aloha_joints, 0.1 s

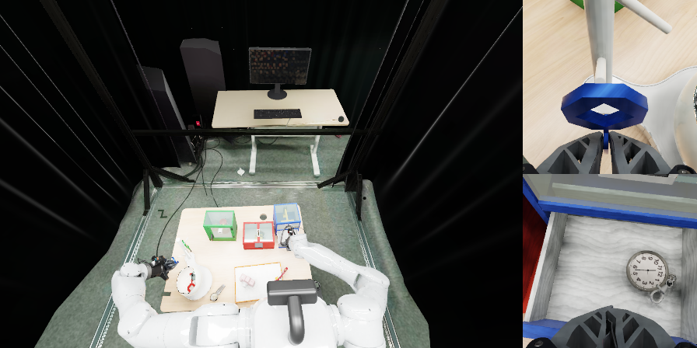R joints -59 -54 27 -102 96 35 -61, 428 -91 67, 45 7 -89, 16 -99 0, 0. L joints 82 -20 -60 -42 -38 -20 -67, 328 537 78, 43 -49 -75, -75 -66 0, 3. Camera -57 72 1274, 64 -1 -77, -3 -100 -1
[1.426, -0.356, -1.054, -0.737, -0.664, -0.341, -1.162, 0.04, -1.024, -0.938, 0.478, -1.772, 1.671, 0.610, -1.073, 0.00]

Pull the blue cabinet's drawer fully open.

[1.411, -0.358, -1.052, -0.725, -0.661, -0.340, -1.166, 0.00, -1.049, -0.914, 0.475, -1.817, 1.676, 0.594, -1.095, 0.00]
